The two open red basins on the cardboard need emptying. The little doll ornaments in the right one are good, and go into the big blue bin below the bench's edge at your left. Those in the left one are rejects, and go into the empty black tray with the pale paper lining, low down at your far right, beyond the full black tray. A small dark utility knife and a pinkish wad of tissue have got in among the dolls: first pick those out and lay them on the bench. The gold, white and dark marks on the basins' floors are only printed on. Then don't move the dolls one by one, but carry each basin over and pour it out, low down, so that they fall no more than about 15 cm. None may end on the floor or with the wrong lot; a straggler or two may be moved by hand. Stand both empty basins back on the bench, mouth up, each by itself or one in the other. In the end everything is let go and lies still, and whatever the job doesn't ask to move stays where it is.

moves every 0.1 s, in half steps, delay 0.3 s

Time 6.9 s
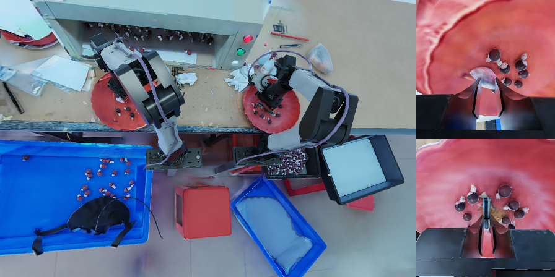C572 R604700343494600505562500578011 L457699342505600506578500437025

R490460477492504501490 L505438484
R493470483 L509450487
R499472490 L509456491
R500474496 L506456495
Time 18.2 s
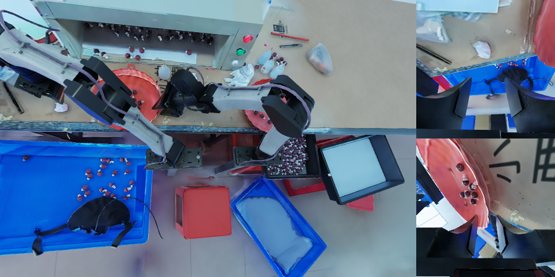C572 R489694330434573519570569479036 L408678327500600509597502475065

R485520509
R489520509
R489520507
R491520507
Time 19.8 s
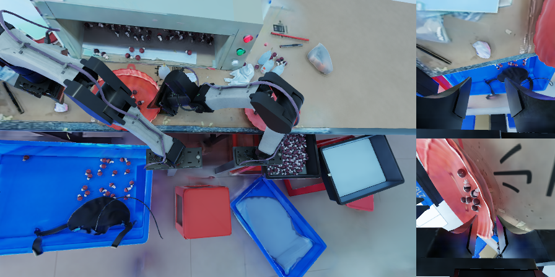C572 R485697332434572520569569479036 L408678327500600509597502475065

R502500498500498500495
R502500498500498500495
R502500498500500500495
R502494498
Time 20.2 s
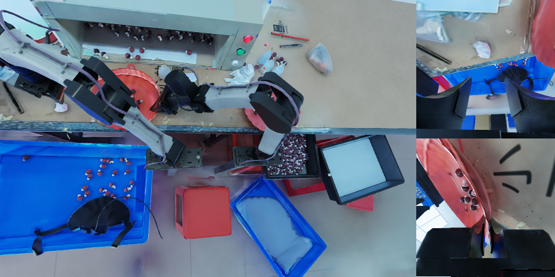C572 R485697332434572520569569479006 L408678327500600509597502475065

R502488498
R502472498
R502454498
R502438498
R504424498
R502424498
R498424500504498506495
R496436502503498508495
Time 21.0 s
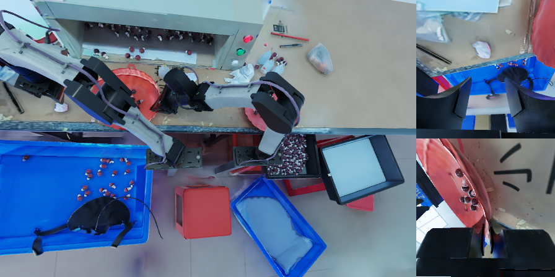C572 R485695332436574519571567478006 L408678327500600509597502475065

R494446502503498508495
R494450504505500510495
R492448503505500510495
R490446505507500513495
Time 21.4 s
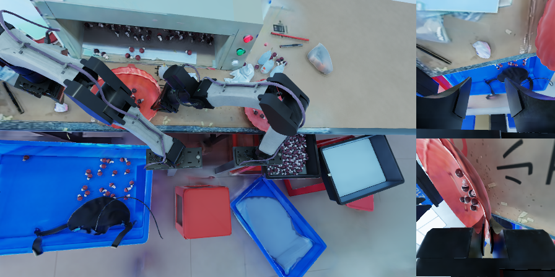C572 R486692331437576518572565477006 L408678327500600509597502475065

R490446505505498512495
R490450505505498512495
R492466505505500508495
R496486504
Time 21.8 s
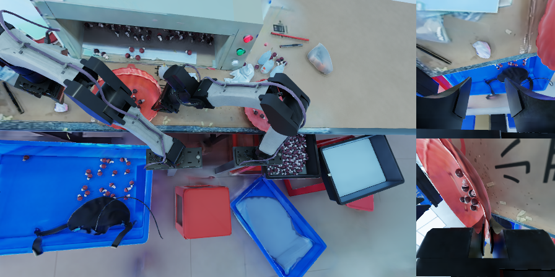C572 R486691331438576518572565477006 L408678327500600509597502475065

R500502502
R500504500
R500504500
R500504500
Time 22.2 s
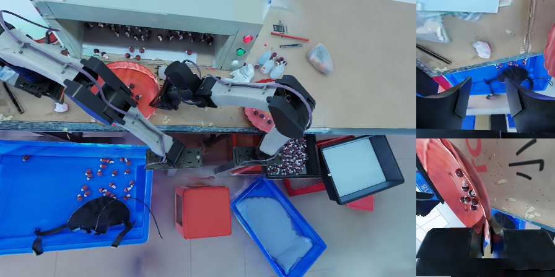C572 R485685332434572520569569479006 L408678327500600509597502475065

R500504500
R500504500
R500504498
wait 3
R510498503500498500495
R517492507500496500495
R539478515500494498495
R557464521498492498495
R590446527498488498495
R611440523496484498495
R636444511495480494495
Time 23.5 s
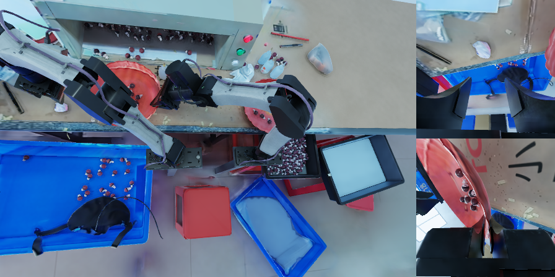C572 R486684333434572521570569481006 L408678327500600509597502475065

R653454498491476491495
R668470482487474489495 L514502503500498498472
R677480470485474489495 L526502506498496496472
R684492453481476488495 L557502511495488492483
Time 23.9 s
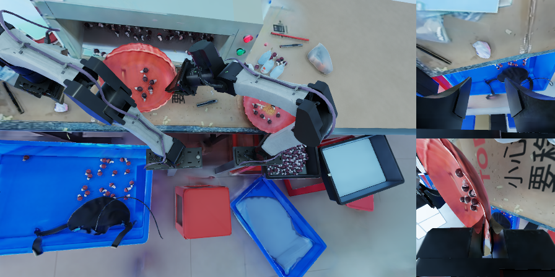C572 R501670342432569523568572486006 L408678327500600509597502475065

R686496439479476490495 L581494517491480491500
R685506427476480494495 L618484526487474491500
R681512416476482498495 L640468535486468495500
R668516409476490502495 L660462533486464497500
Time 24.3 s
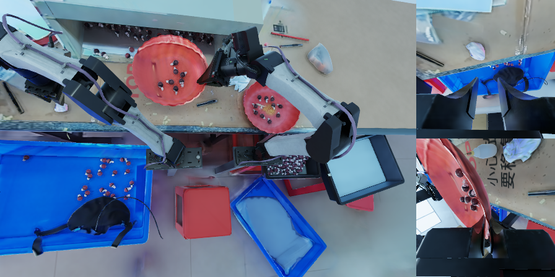C572 R529662347434572523571569490006 L413682326506600506598496479037

R652516404475494506495 L666464530486458499500
R630514400475500512495 L673474524486456501500
R614512403477506516495 L673480522488456503500
R600508406478514522495 L675484520494458505500
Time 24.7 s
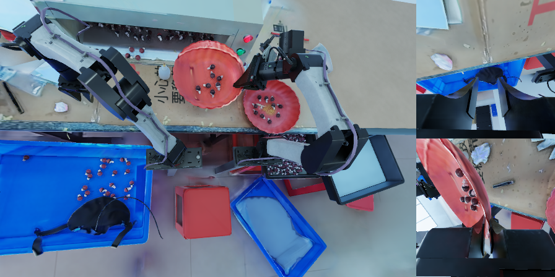C572 R561662346440576526575564486006 L436682331514599497598486490037

R590506409480520526495 L673486520498458506500
R583506414481528531495 L675488522505458506500
R577504422483534533495 L677492524512460505500
R578500424489544533495 L682494527518462499500
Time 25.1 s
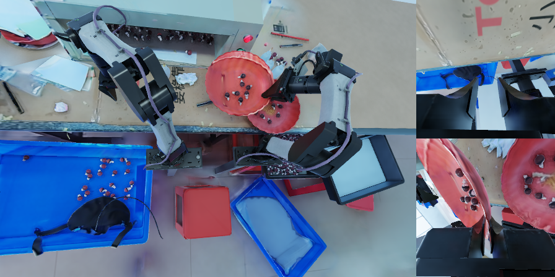C572 R588665340448579533576560475006 L464682334516598489599485506037

R580498426491550533495 L684496529525462494500
R588498425495560532495 L686496527531464484500
R590500425497564532495 L689498525534464479500
R591504421501570532495 L691494521535466469500
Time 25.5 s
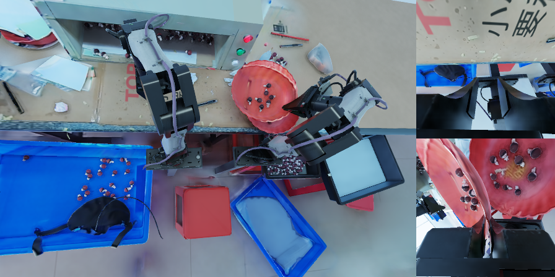C572 R610668331457578545565561455006 L491682335512599492598489516037

R592508423506574531495 L693492522537470463500
R594516423508576527495 L695490516534472455500
R596520426510576525495 L698486514534474449500
R596524428514576525495 L698482506529474440500
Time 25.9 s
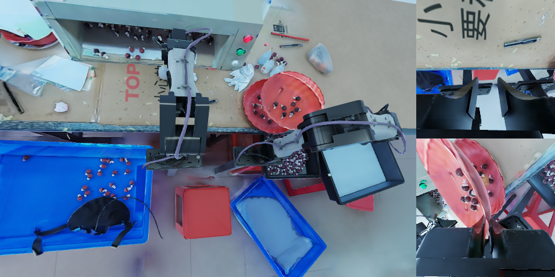C572 R633671318477578558542562434006 L519684336518598506596481522037

R598526430518576524495 L698480502525474436500
R596528432520574522495 L683478497519474435500
R596530435524572520495 L669476496515474435500
R589530441524568520495 L639472499513474443500
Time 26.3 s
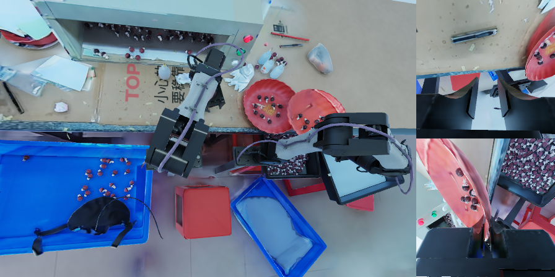C572 R653677302501579561515560422006 L547687332533593518590463524037

R581532446527562518495 L616468503512476449500
R566528459527552518495 L585464513511480459500
R553524468527546516495 L563468515511484467500
R531516484525536516495 L543472518508488477500
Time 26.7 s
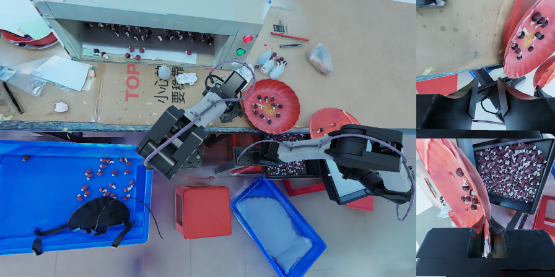C572 R671684287522579557489560421006 L568690326550583523578445529037

R517512493525528516495 L529476514507492483500
R502506506525518516495 L521478512507496487500
R491506513525512516495 L517480509507498489500
R483504517525510516495 L517482507507500489500
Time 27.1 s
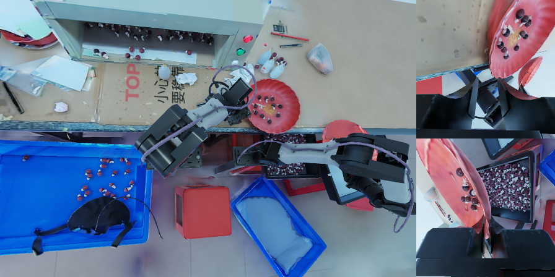C572 R682688278533579552474561425006 L575689326557577528569436534037

R480504518525508518495 L516482505507500489500
R478504518525508518495 L514484505507500491500
R478504520525506518495 L510488503504500494500
R476502520523506516495 L506488502504500496500
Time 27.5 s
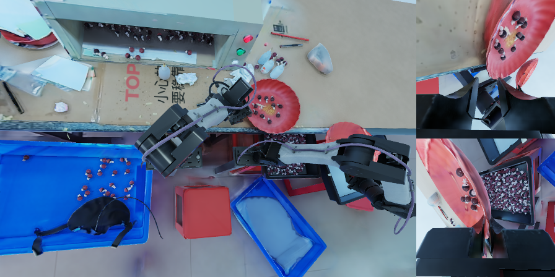C572 R684688277536578551471561426006 L576688327559576530567434534037

R478498520519504512495 L504492500
R483492517515502509495 L502492500
R487496513509500507495 L500494500
R489500509505500506495 L498496502
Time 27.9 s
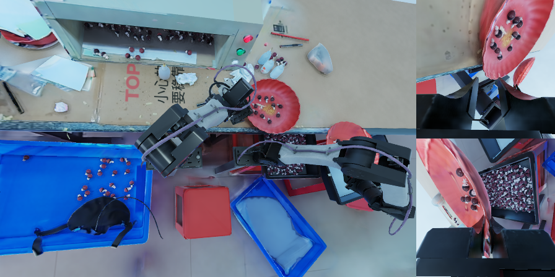C572 R684689277534577554467564430006 L578687327560574531566432533037

R494502504 L498498502
hold
hold
hold
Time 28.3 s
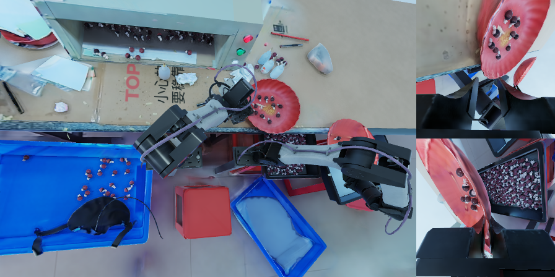C572 R682688279532575558464566434006 L578686327561573532565431532037

hold
R506506495496502502495
R513510489494506502495
R528520472489514507495
R546530458481520509495
R567544437469530512495
R578552426459538515495
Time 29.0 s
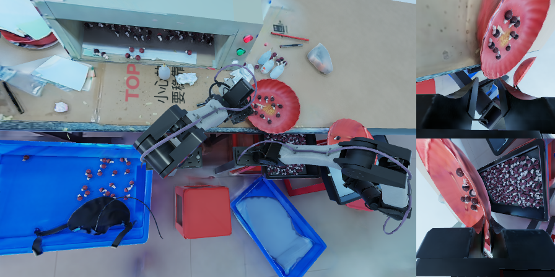C572 R682689279531575559462566436006 L578686327561573532565431532037

R585556421449542516495
R589558421440544517495
R588554431433542515495
R586550435427542512495
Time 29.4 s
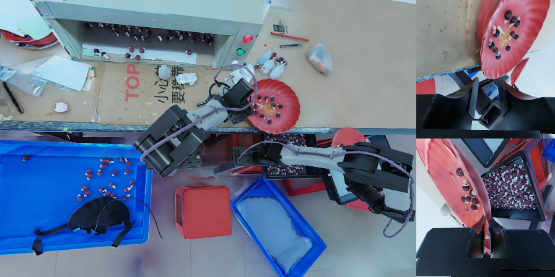C572 R689695272532582547447557437006 L578686327561573532565431532037

R583542439421538510495
R583536437417538505495
R583524441412532499495
R581514444410528495495
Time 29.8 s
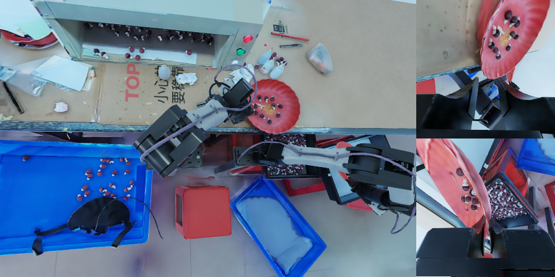C572 R699704266526594520431533436006 L578686327561573532565431532037

R580496452408520491495 L504504502
R582482458409514487495 L510508505
R577466466411508485495 L519518510
R573456472415502483495 L529530518
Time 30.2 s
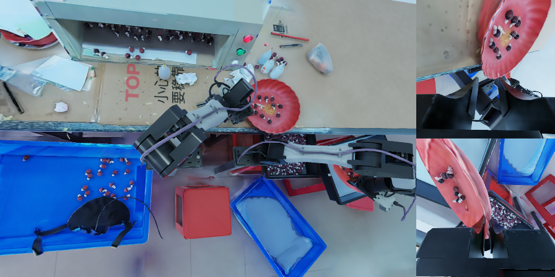C572 R707710265520597487424507436006 L578686327561573531565432533037

R568448479419498483495 L544540524
R565444485421494484495 L556540531504500494500
R561440493423488486495 L558526533507500491500
R558438499425484488495 L553512534509498489500
